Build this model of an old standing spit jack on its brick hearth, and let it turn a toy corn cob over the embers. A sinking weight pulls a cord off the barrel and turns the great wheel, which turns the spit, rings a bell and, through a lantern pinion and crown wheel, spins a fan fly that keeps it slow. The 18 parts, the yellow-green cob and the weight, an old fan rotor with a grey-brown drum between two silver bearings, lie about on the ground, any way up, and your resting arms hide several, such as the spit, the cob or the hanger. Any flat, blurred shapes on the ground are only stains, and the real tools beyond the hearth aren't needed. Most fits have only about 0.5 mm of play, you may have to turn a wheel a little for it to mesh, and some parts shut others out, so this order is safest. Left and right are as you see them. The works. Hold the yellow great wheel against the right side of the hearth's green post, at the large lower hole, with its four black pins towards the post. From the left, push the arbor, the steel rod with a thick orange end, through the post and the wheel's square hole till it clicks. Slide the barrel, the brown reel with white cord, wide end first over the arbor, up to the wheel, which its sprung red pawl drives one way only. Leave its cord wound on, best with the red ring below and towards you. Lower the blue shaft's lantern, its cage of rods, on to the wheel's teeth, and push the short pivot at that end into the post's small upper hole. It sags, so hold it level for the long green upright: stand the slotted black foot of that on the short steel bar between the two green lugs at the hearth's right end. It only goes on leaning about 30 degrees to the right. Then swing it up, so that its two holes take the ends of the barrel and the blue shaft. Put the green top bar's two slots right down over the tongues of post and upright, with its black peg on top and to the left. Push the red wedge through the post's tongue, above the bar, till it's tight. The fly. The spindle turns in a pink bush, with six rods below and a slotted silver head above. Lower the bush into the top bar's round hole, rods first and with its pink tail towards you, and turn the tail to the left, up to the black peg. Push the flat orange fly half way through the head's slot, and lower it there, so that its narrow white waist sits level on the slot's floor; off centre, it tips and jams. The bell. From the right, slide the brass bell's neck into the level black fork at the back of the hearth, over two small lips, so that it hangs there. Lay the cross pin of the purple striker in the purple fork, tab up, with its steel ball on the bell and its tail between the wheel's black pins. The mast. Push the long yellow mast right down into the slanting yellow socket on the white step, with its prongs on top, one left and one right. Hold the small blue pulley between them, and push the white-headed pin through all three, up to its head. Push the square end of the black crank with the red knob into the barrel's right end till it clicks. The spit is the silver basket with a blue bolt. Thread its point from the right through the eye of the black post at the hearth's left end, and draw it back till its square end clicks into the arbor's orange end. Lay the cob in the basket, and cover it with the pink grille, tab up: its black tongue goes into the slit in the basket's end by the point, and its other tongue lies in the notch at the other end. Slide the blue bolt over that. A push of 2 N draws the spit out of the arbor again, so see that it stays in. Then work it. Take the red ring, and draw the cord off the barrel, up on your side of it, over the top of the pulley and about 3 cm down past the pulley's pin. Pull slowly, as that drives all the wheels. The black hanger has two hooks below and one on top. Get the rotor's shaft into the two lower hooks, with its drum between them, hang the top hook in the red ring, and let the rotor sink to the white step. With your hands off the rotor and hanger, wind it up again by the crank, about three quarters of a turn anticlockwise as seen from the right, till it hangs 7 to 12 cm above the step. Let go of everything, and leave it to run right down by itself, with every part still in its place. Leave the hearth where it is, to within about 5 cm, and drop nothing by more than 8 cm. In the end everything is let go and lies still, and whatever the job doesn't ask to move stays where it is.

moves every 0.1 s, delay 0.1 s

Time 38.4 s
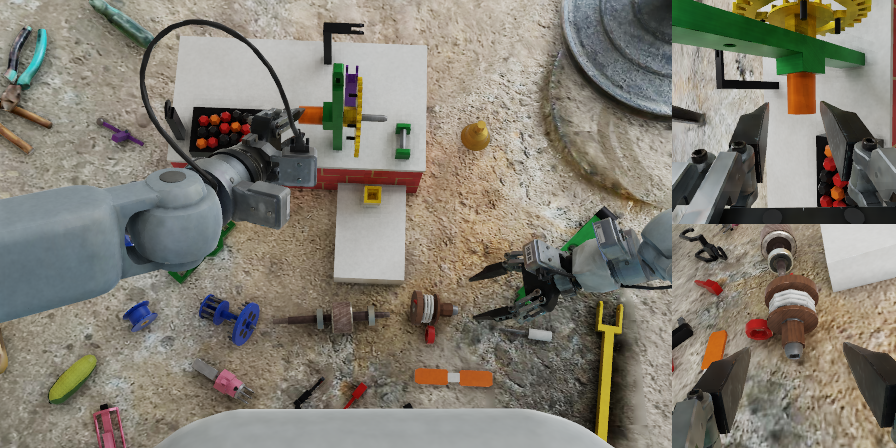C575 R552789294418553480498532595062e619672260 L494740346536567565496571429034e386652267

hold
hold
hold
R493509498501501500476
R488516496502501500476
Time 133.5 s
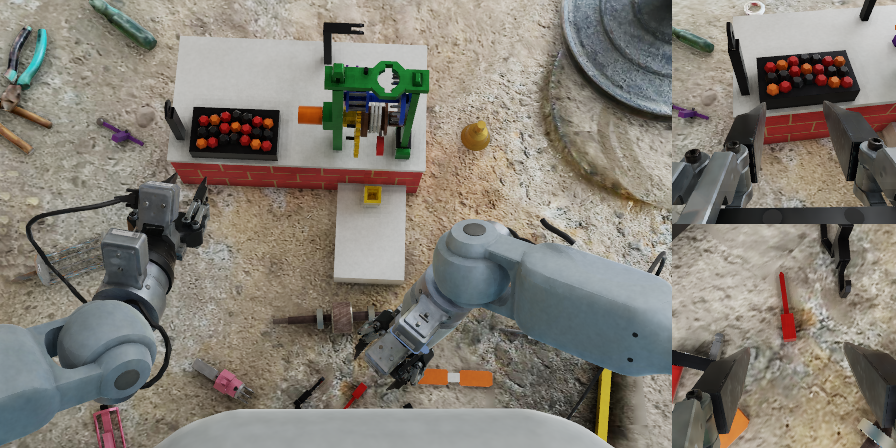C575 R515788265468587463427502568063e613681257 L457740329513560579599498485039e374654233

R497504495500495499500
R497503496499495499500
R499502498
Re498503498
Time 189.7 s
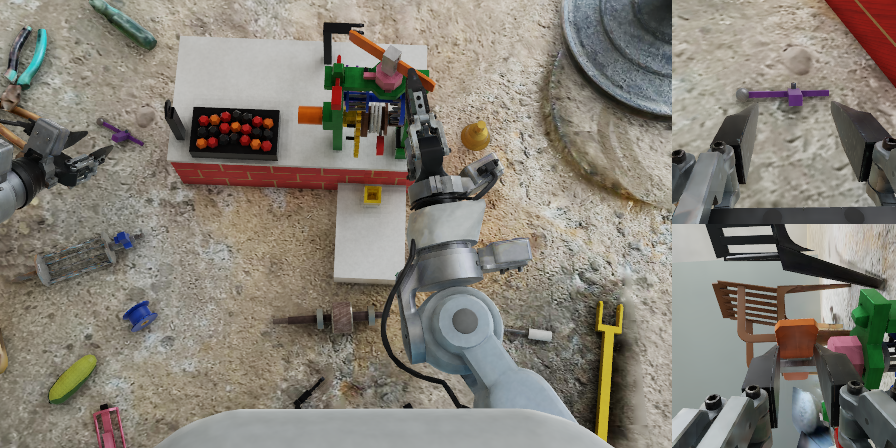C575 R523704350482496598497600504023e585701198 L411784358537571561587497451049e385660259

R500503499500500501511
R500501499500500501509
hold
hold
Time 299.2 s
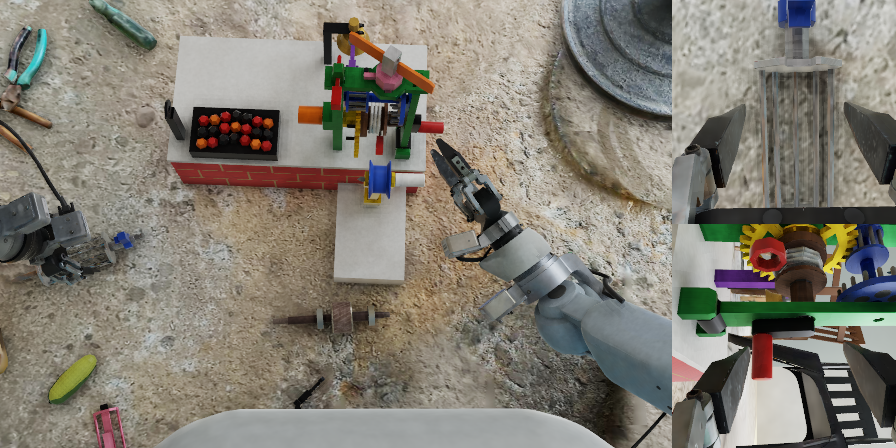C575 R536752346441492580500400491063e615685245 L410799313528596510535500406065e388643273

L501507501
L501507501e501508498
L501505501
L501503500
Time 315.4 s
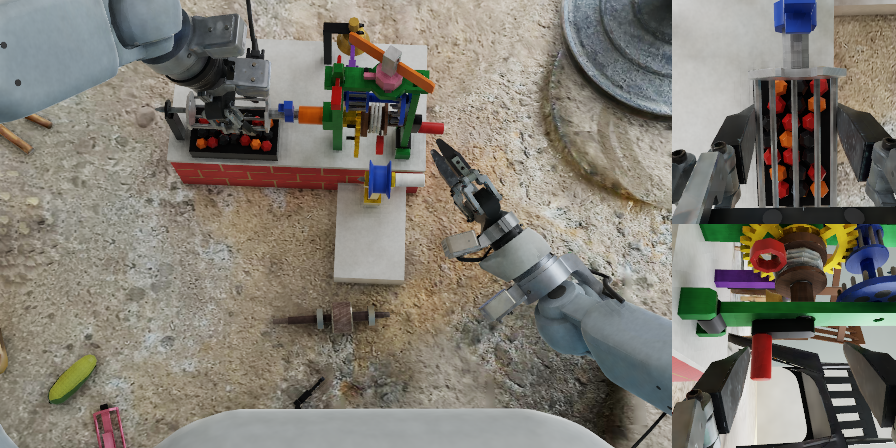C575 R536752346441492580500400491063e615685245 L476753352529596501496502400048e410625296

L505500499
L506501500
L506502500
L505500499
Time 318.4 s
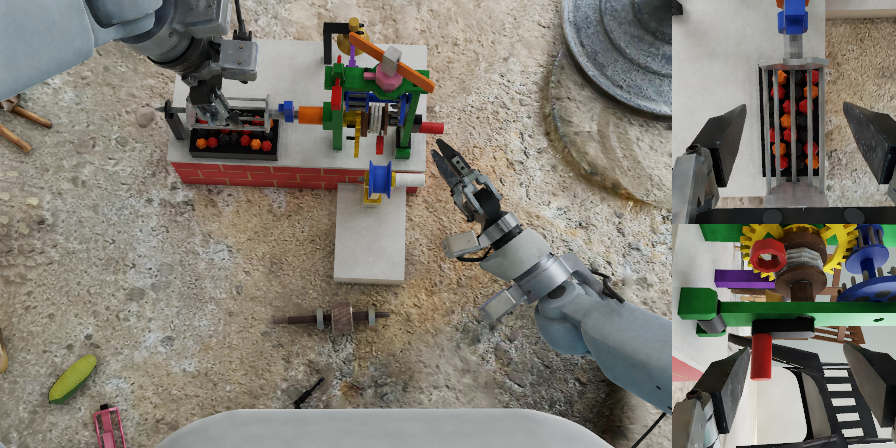C575 R536752346441492580500400491063e615685245 L473740353530595501496502400065e405618293

L499501497
L498501498
L498501499
L498501499
L498501499
L498501499
L498501499
hold
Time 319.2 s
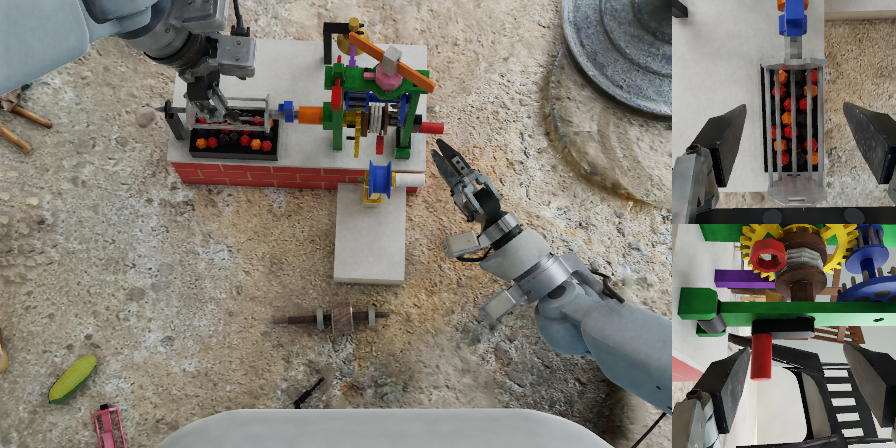C575 R536752346441492580500400491063e615685245 L473740352529596500496502400065e403617292

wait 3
L493502487499497501500
L486504474499494501500
L484505466499494500500
L492503475499497499500
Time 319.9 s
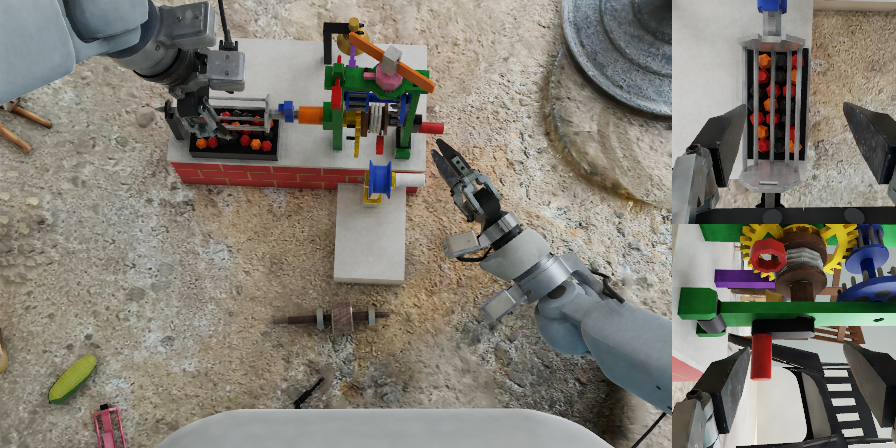C575 R536752346441492580500400491063e615685245 L468742344528596501502501400065e399616288

L492504476499496499500
L487505474500494500500
L482508467499493501500
L491505477499496500500e483505484
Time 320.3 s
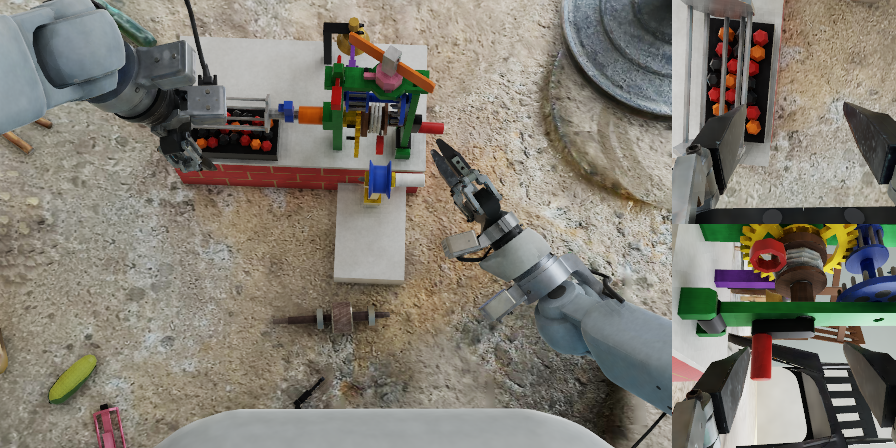C575 R536752346441492580500400491063e615685245 L462744334527596503510500401065e391616281

L490506479499495500500e484507484
L486510476499493501500
L482513469498493501500
L489509477498496500500
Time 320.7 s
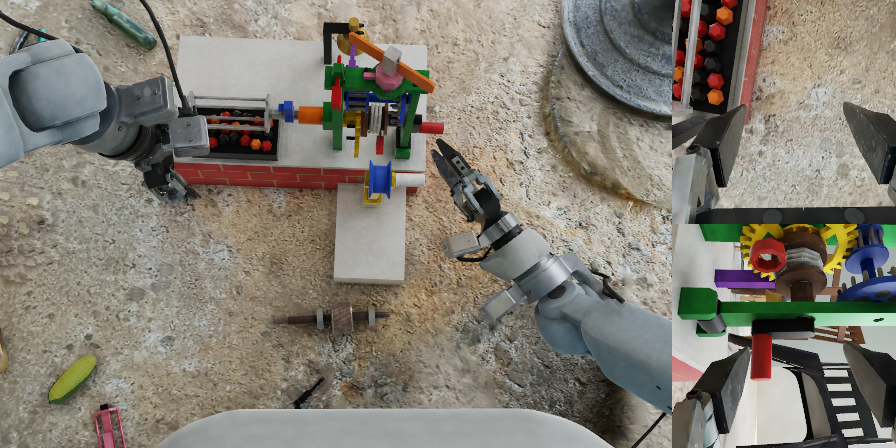C575 R536752346441492580500400491063e615685245 L457748325526597504519499402065e384618273

L487509479498495501500
L483511477499493502500
L479515470498492502500
L488511478498495501500
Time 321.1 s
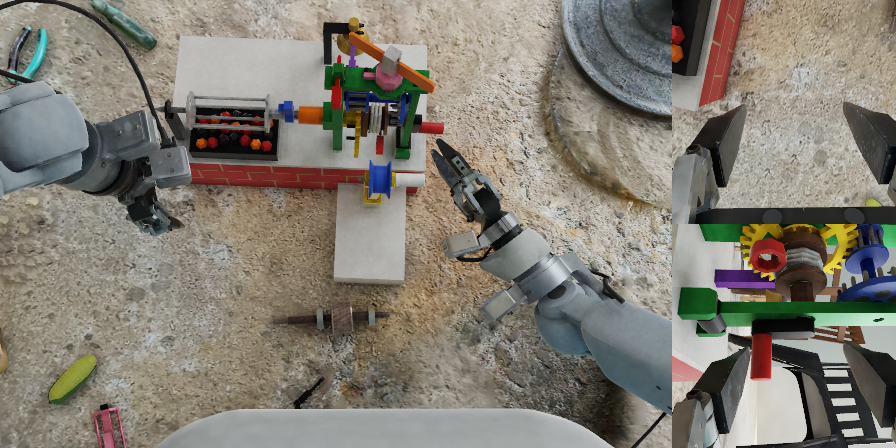C575 R536752346441492580500400491063e615685245 L450752316523597504527498404065e380619266

L487510480499495501500
L482512479499493502500
L477516471497492503500e492500486
L487511480498495502500e497497494
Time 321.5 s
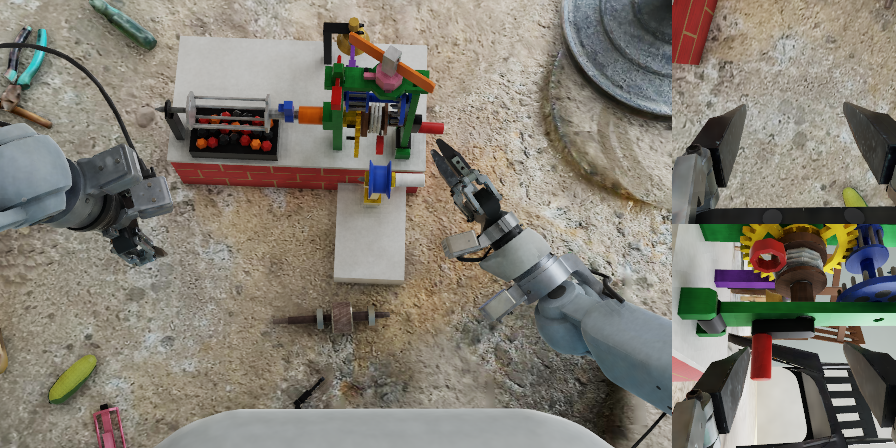C575 R536752346441492580500400491063e615685245 L443757307520598504536496407065e376621260

L486510482499495502500
L482511480499493502500
L477515473498492503500
L485511480498495503500
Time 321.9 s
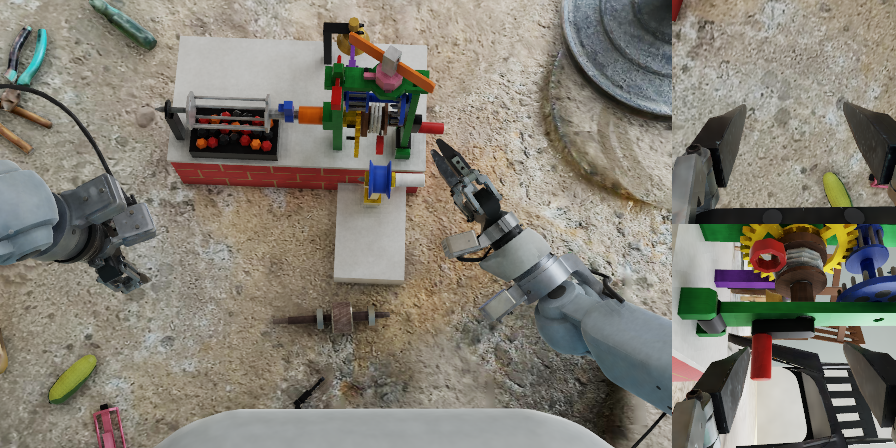C575 R536752346441492580500400491063e615685245 L435762299515599504545496411065e374621255

L485511481498495503500
L481512479498494503500e497499494
L476516472497492504500e497499492
L484510482499495503500
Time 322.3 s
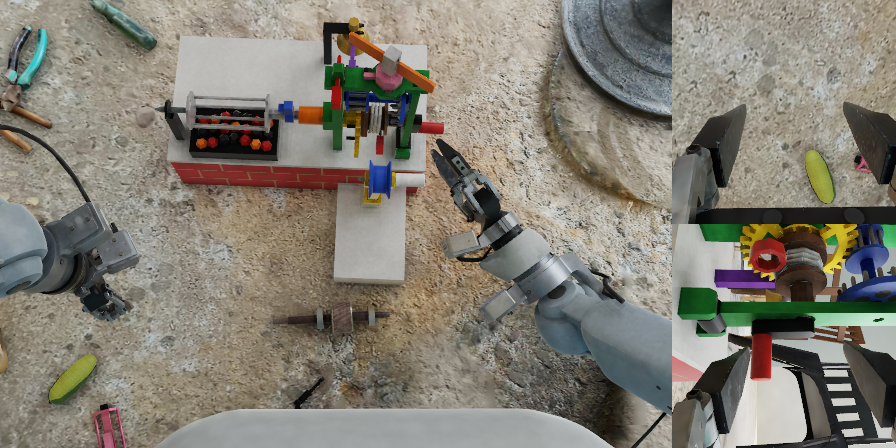C575 R536752346441492580500400491063e615685245 L428767290511599502553496415065e372622251

L485510483498495503500
L481513479498494504500
L475516474497493505500
L482511480498495503500
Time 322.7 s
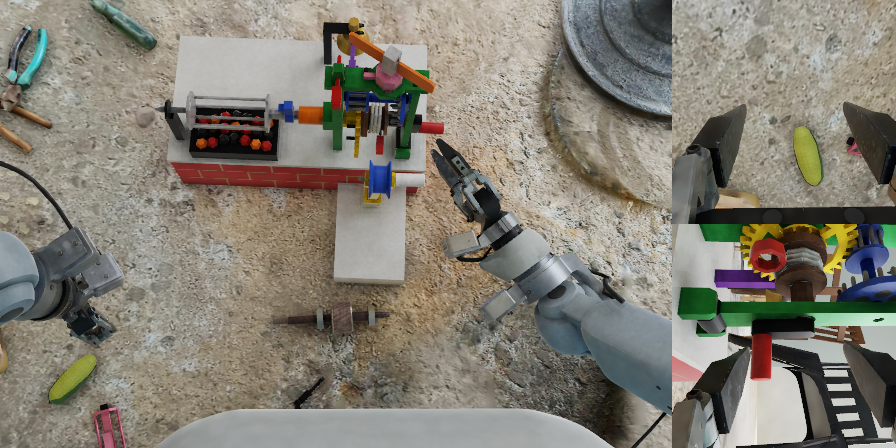C575 R536752346441492580500400491063e615685245 L422771283506600500559496419065e371622249

L482511483498495504500e501499503
L479514481498493505500e502500507
L475516478497493506500
L481512484498495504500
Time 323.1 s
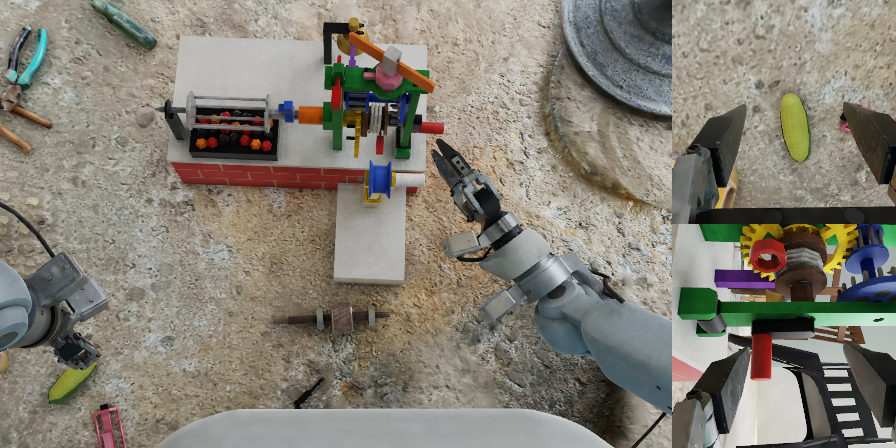C575 R536752346441492580500400491063e615685245 L414777275500600497566498425065e371623249

L485510487498496504500
L486510489498496504500
L486510490498497503500
L488508493499497503500e505499511
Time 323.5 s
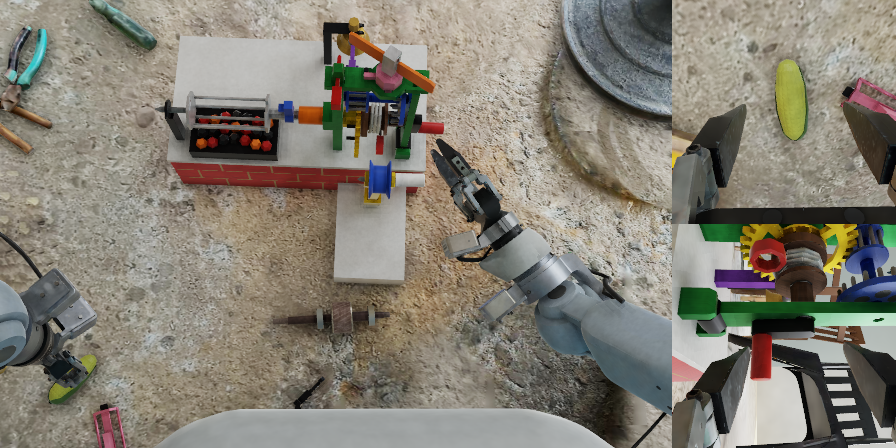C575 R536752346441492580500400491063e615685245 L409780270496600493570498428065e372624250

L490506495500497503500e505498513
L492504496
L492504497499499501500
L493504498499498502500
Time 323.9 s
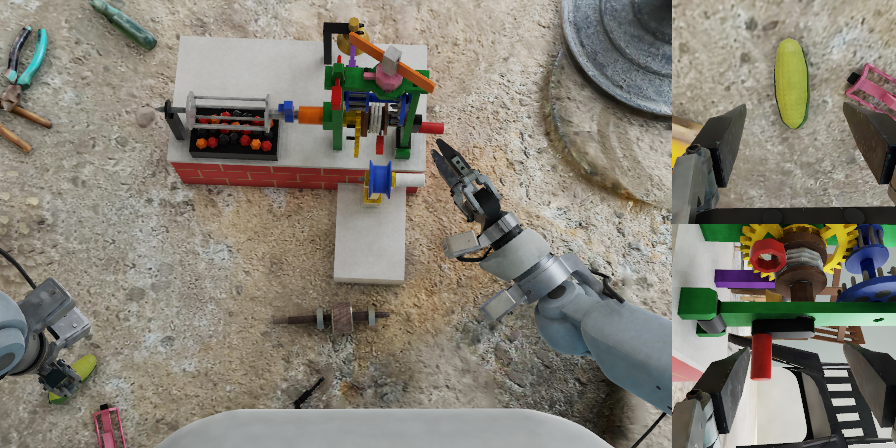C575 R536752346441492580500400491063e615685245 L407782267494600492572499430065e373625253

L493505497
L494504496500498501500e505499511
L495503499e506497513
L495501501
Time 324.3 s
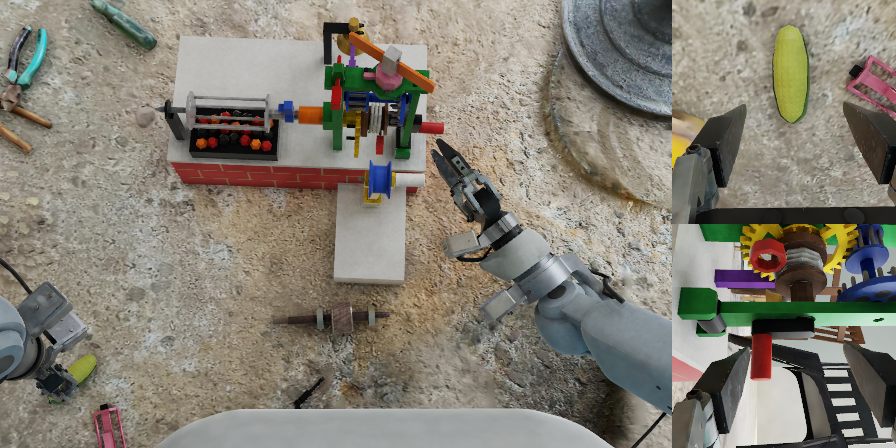C575 R536752346441492580500400491063e615685245 L405784265493599491573499432065e374625255

L497500503
L499500503
L499500503
L499500503
L499500503
L499500503
L499500502
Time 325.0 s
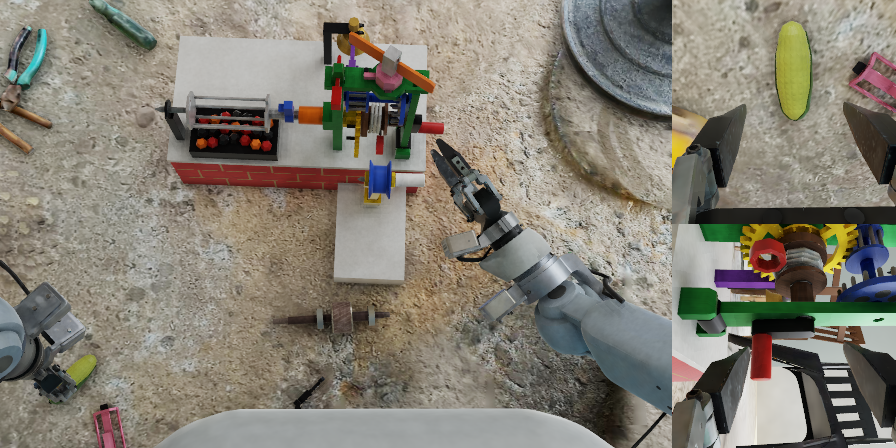C575 R536752346441492580500400491063e615685245 L405784266493599491573499432065e374624256

hold
hold
hold
hold
L501513500500499501488
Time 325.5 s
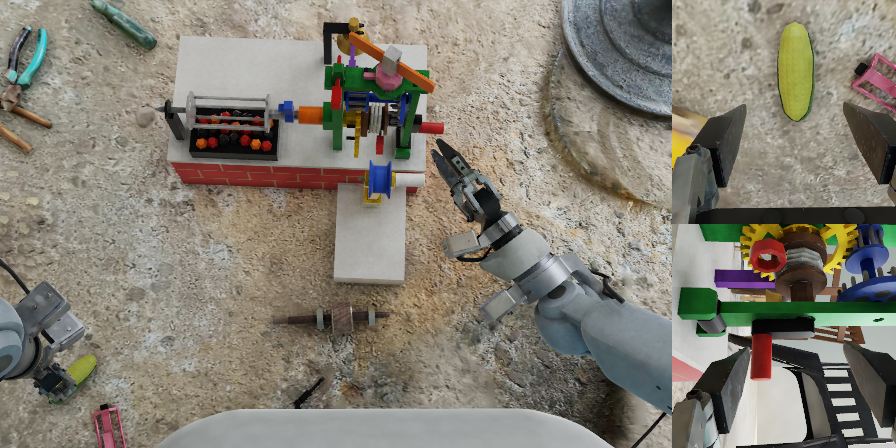C575 R536752346441492580500400491063e615685245 L405784266493599491574500432065e375625258

L501523499500499501488
L501524497499499500491
L498519496
L499516498
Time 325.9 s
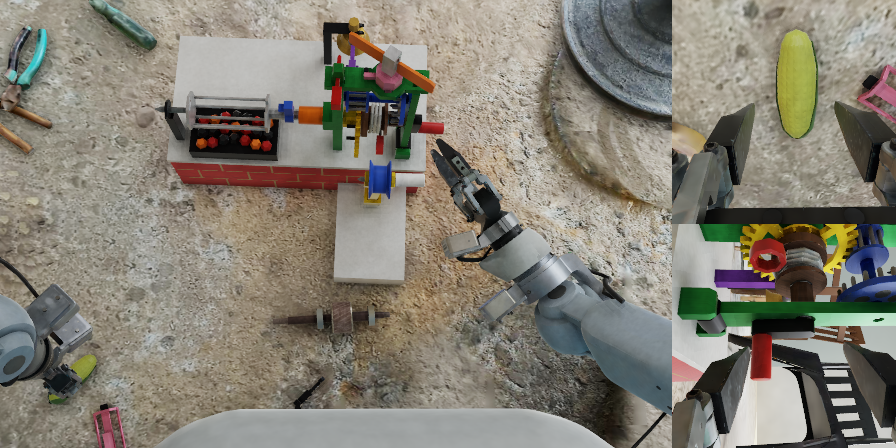C575 R536752346441492580500400491063e615685245 L405792266492599491575500434053e378630262

L500514497
L500509497
L499507498
L500507498
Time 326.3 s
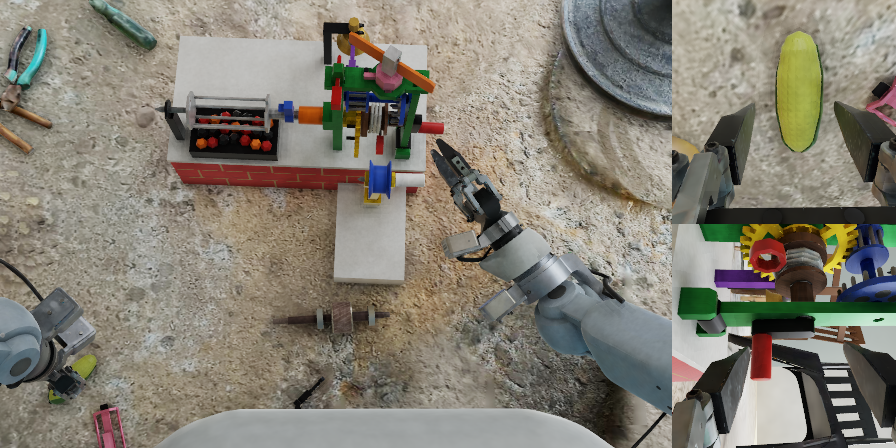C575 R536752346441492580500400491063e615685245 L404796266492599491575500434053e380634265

L501508498
L501508498
L500508498
L500506498
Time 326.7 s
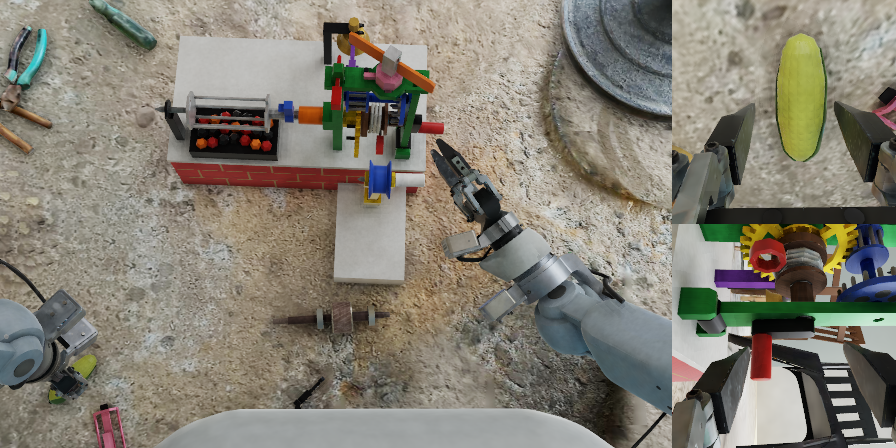C575 R536752346441492580500400491063e615685245 L404799266492599491575500434053e380636266

L500503498
L501501498
L502500498500500500460
L502500498500500500460
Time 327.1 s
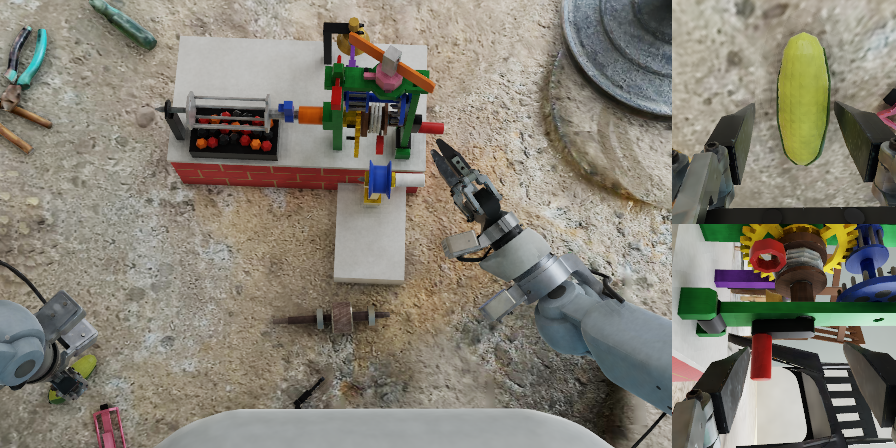C575 R536752346441492580500400491063e615685245 L404799266492599492575501434042e381637266

L502500498500500500460
L502500498500500500468
L502500497499500499468
L503500497499500499469
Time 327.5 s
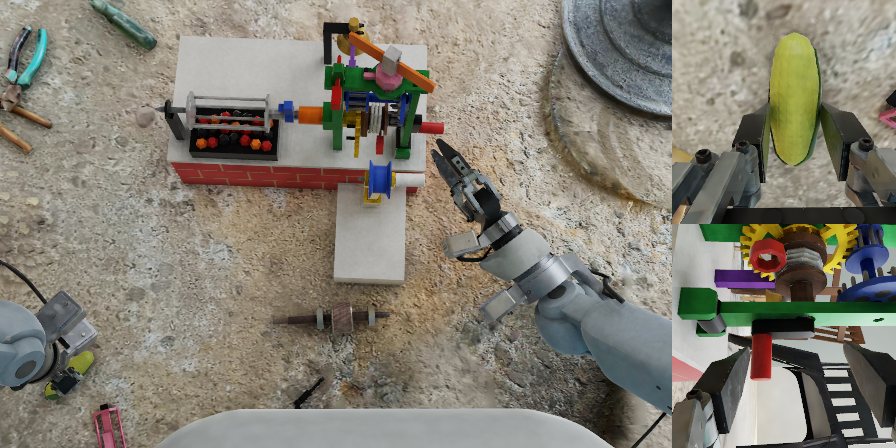C575 R536752346441492580500400491063e615685245 L404799266492599492575501434031e381637266

L501500498
hold
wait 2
L504478503500501500490
L507456506500502500490
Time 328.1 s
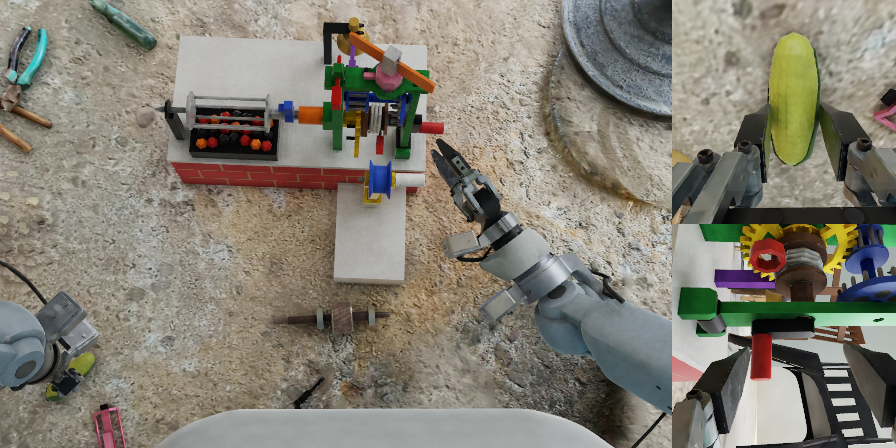C575 R536752346441492580500400491063e615685245 L404797265491599491574500433030e380634265

L521454522501506499490
L532463533500510499490
L533473535500510499490
L528479530501509499490
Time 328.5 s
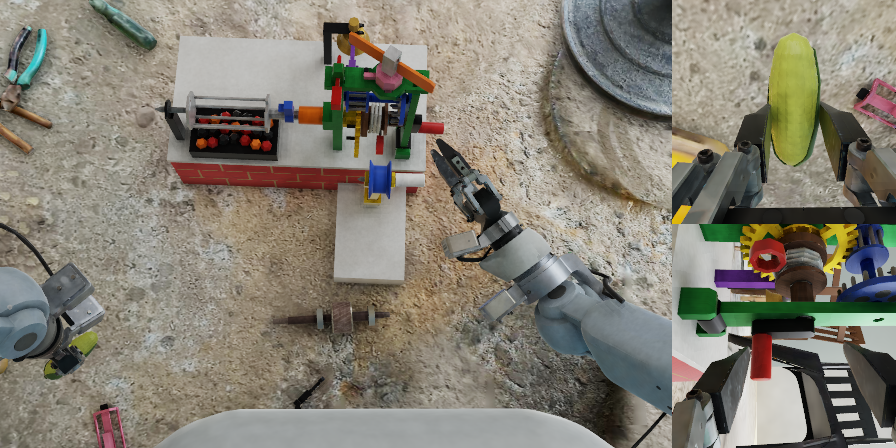C575 R536752346441492580500400491063e615685245 L412782276490599492567501426030e379624265

L524482525500508499490
L516488516500505499490e517486523
L516488518501506500490e521483527
L515485519500508501490
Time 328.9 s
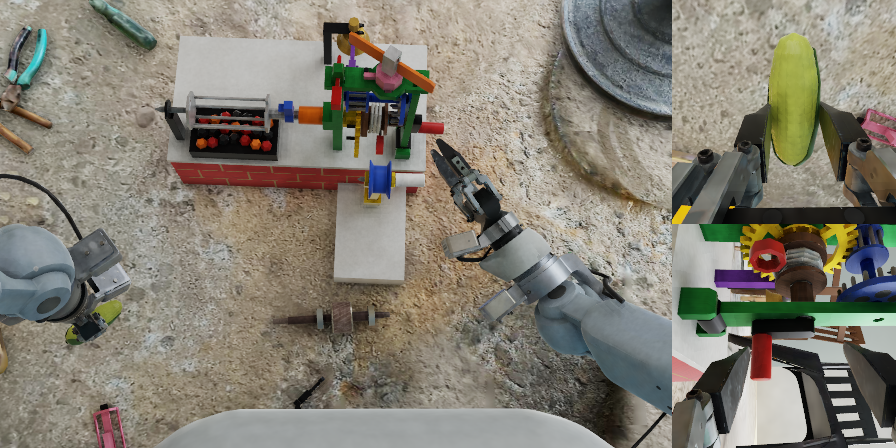C575 R536752346441492580500400491063e615685245 L419776284490599493560501420030e384619273

L521482525500508500490
L514488517500505500490e521485521
L516488517500505500490e526482524
L516485519499507501490
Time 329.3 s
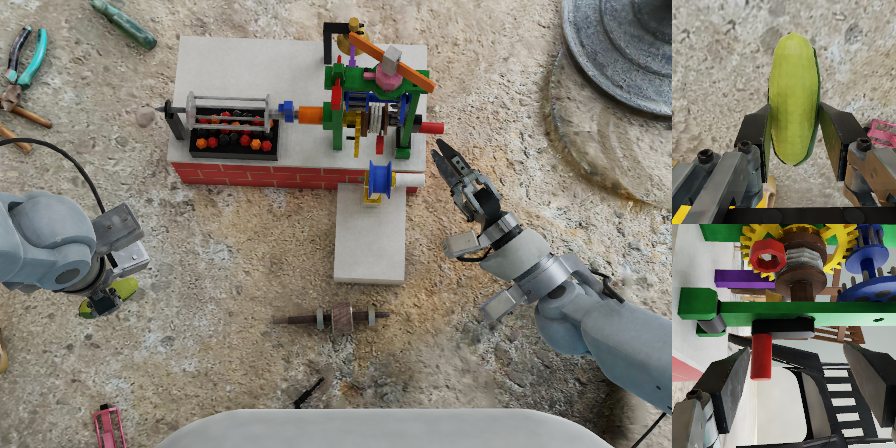C575 R536752346441492580500400491063e615685245 L425771292489599494553501415030e392613281

L521482526500509500490
L513489518501506500490
L513489519501505500490e528482518
L517486521500506500490e537478521
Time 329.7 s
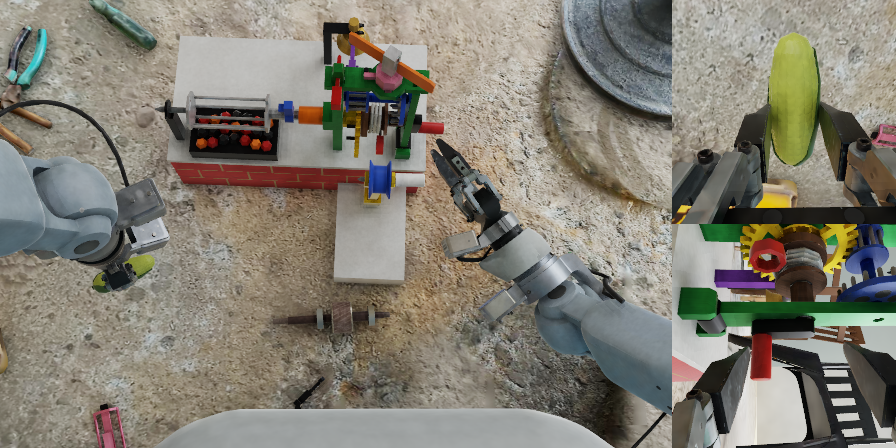C575 R536752346441492580500400491063e615685245 L433765300490599495544500410030e402606289

L520481530501509501490
L511488518500505501490
L513488518500505500490
L516486521500506500490e530483511
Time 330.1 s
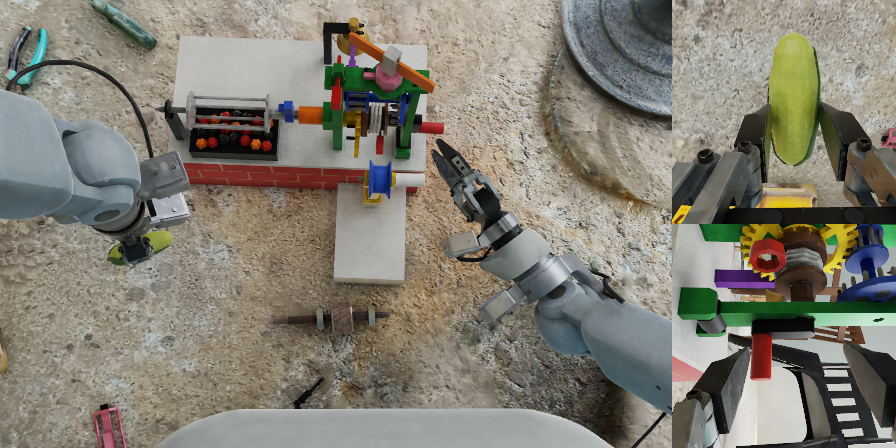C575 R536752346441492580500400491063e615685245 L438760307489599495537500407030e411600294

L521482529501508500490e538479512
L511488520501506501490
L511489519501505501490
L517486521500506500490
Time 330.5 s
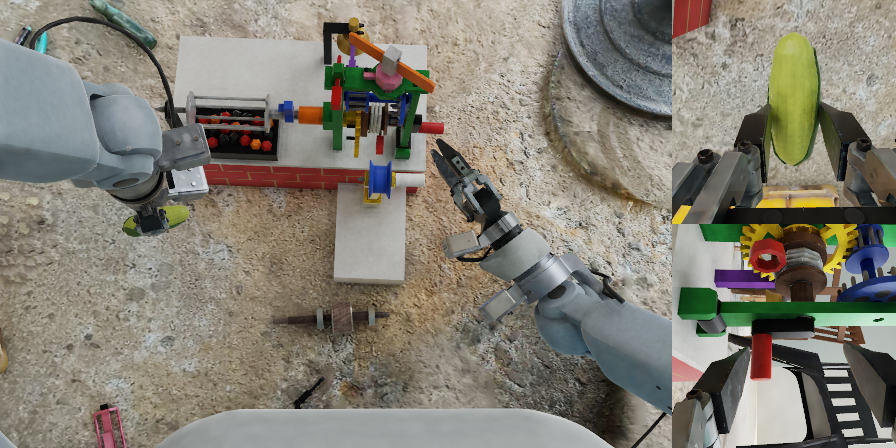C575 R536752346441492580500400491063e615685245 L445754316488599497527500404030e422594297

L522481529501508500490e528485504
L513487520501505500490e522489503
L513488519500505500490
L515486521499506500490
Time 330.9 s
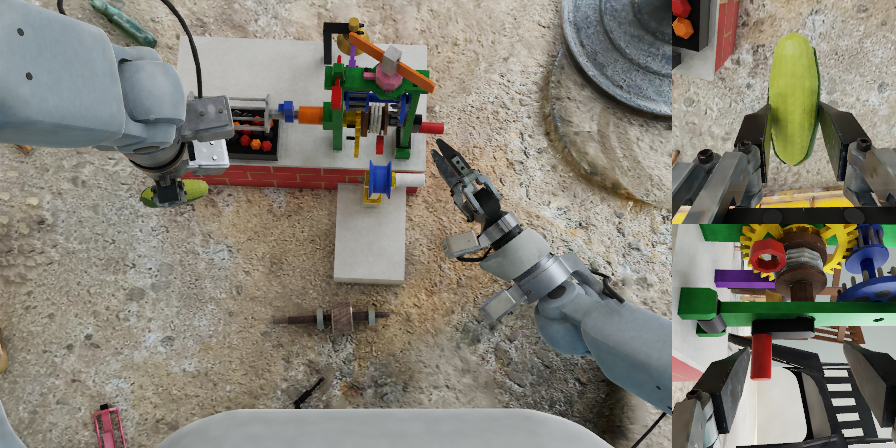C575 R536752346441492580500400491063e615685245 L451749324488599498519500402030e430590299

L522482530501508500490
L514488521501505500490
L515488519501505500490e505498500
L517486522500507500490e505499501
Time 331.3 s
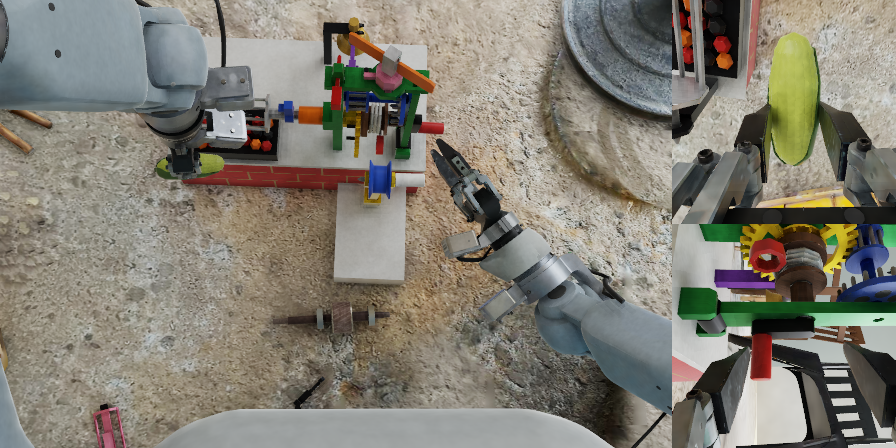C575 R536752346441492580500400491063e615685245 L456744331488599499511500401030e434589299

L524482528501508499490
L515488520501504500490
L514490520501504500490
L515491521500505500490e503506503
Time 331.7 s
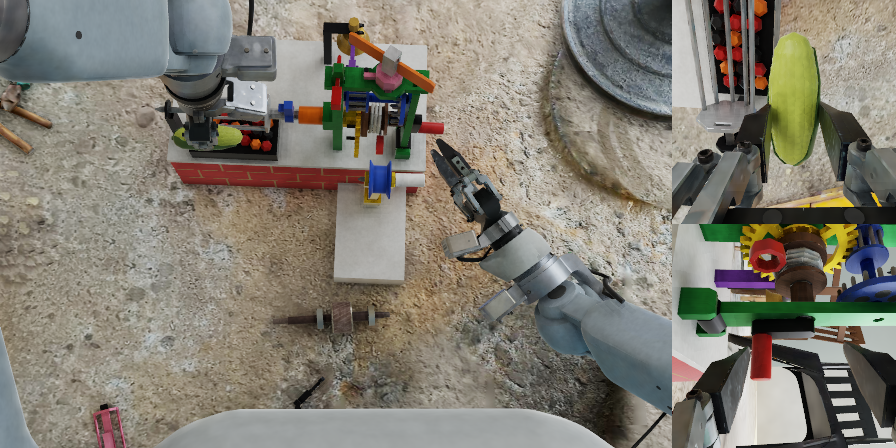C575 R536752346441492580500400491063e615685245 L463738341488599501502501400030e437589300

L517491523501506500490e501508503
L514493518500504500490
L508497510
L504503509
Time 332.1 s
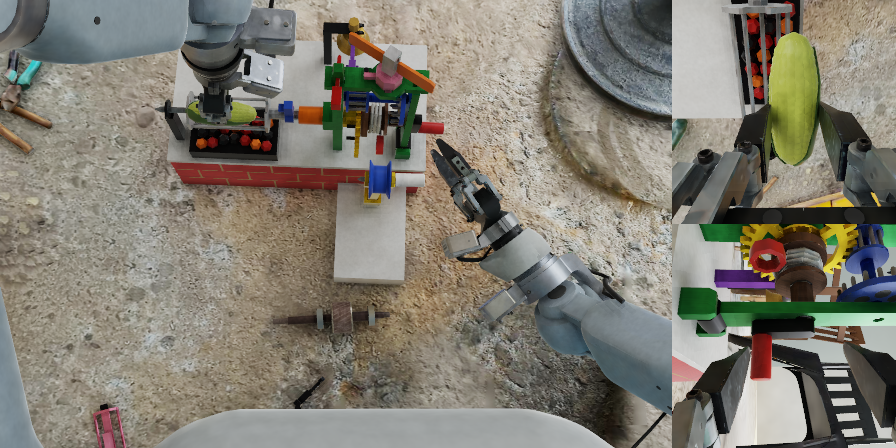C575 R536752346441492580500400491063e615685245 L467736347488599502497501400030e438591301

L501507508e493514504
L501508508e491515504
L503507506
L503506505
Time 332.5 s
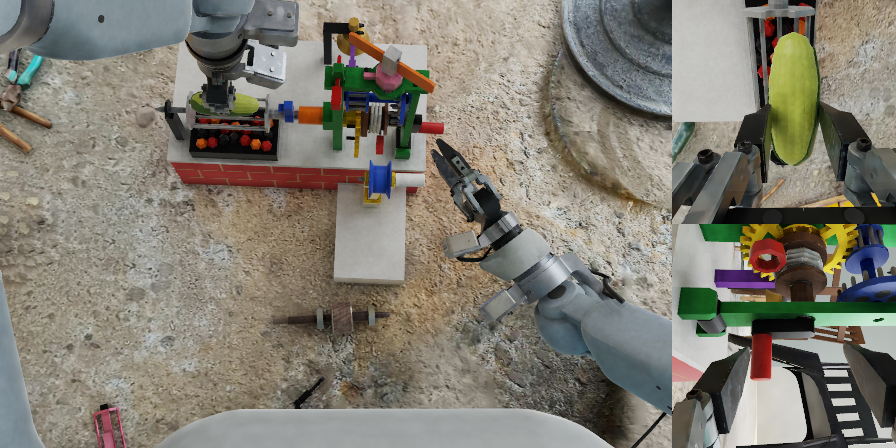C575 R536752346441492580500400491063e615685245 L468739350488599502497501400030e438595302

L501505505
L501505505
L501505505500501500490e495510502
L501504503e494508501
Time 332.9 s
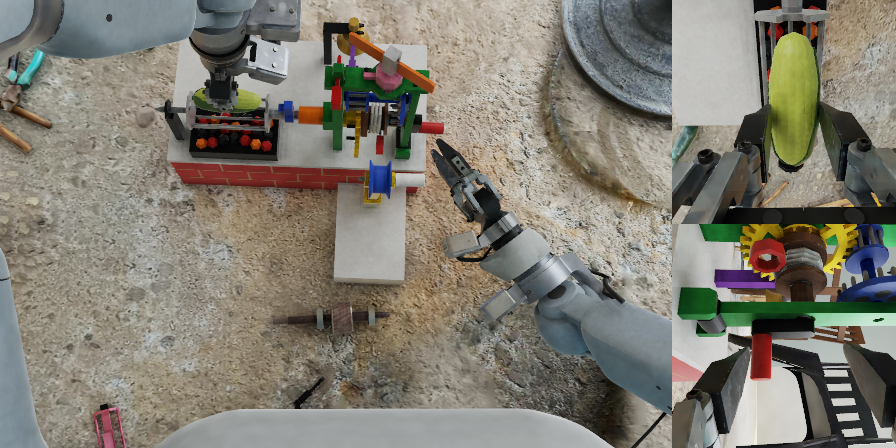C575 R536752346441492580500400491063e615685245 L467740352488599502495502400030e438597303

L502502500
hold
hold
hold
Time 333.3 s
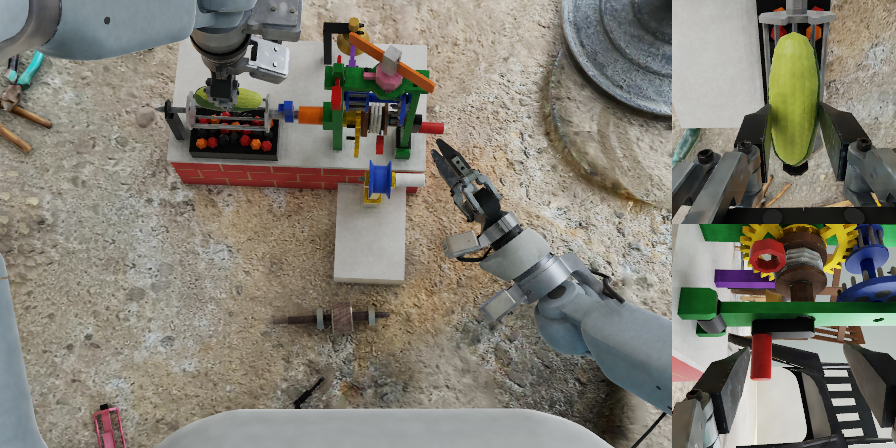C575 R536752346441492580500400491063e615685245 L468740353488599502496501400030e437599303

L500503499
L499506499
L499507499
L499507500
L499507500
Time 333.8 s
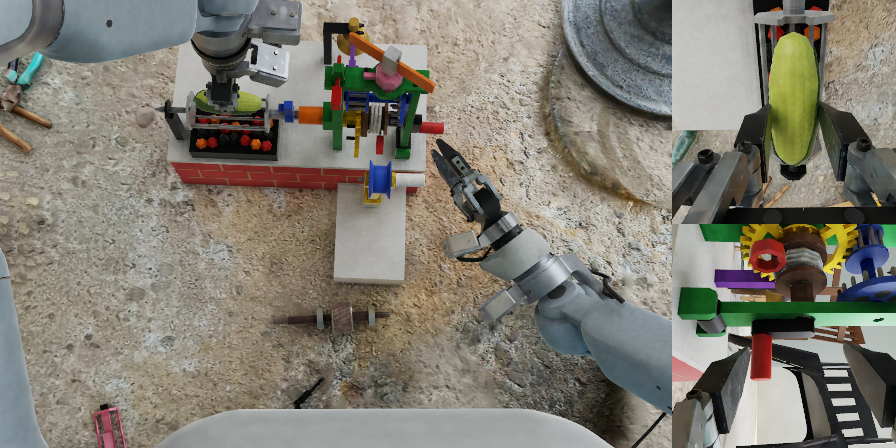C575 R536752346441492580500400491063e615685245 L468743352488599501496501400030e437600303

L500506500e494509501
L500507500e494509501
L501508499
L500506499499499500490
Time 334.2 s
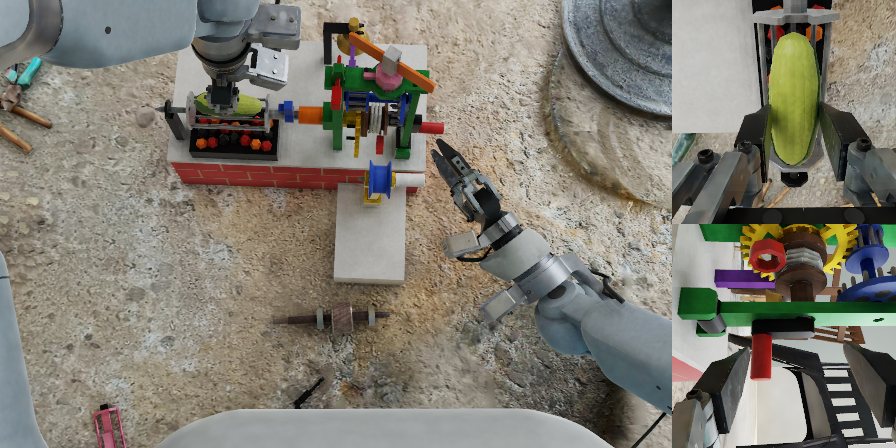C575 R536752346441492580500400491063e615685245 L467746352488599501496501400030e436603304

L500506500
L500507500
L500507499
L500507499
